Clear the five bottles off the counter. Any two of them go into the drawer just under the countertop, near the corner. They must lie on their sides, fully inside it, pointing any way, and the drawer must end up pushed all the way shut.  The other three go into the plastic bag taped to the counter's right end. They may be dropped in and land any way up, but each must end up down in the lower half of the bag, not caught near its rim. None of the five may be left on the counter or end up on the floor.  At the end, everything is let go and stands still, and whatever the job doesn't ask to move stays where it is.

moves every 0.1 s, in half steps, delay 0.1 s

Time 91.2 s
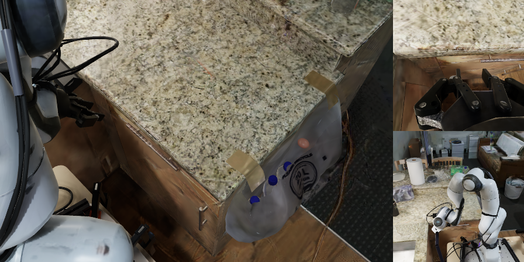C560 R434716391547581535567493426049e441567319

R500476468493496507500
R492504473491496507500
R487512481491496507500
R488512487491498507500
R491508493495498505500
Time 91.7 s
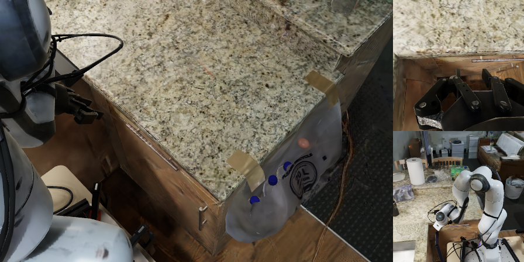C560 R435710387545583533568493427049e441561308

R494506497
R496504499
hold
hold
hold
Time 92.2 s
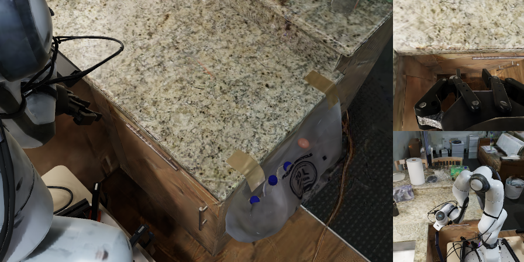C560 R434711386543584532569493428049e441561308

hold
hold
hold
hold
hold
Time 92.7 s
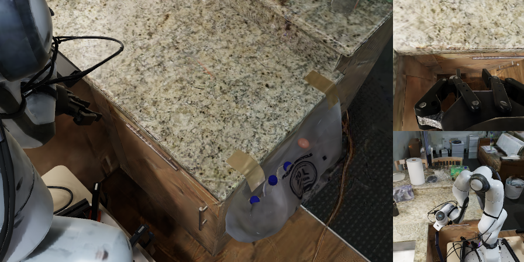C560 R434711386543584532569493428049e441561308

hold
hold
hold
hold
hold
